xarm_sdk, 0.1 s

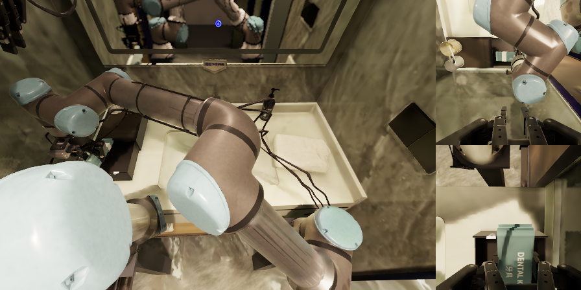R 283 428 153, 1 0 -100, -2 100 0, 48. L 319 418 551, 0 37 -93, -100 0 0, 24. Camera -113 4 751, 60 -5 -80, -5 -100 2
right.set_servo_cartesian([282.5, 428.4, 153.4, 179.9, 0.8, -179.1])
right.set_gripper_position(468)
left.set_servo_cartesian([319.4, 417.8, 550.8, 180.0, 21.8, -90.0])
left.set_gripper_position(235)

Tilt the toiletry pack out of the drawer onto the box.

right.set_servo_cartesian([288.4, 427.3, 152.6, 179.6, 1.3, -176.8])
right.set_gripper_position(80)
left.set_servo_cartesian([319.4, 417.9, 550.7, 180.0, 21.8, -89.9])
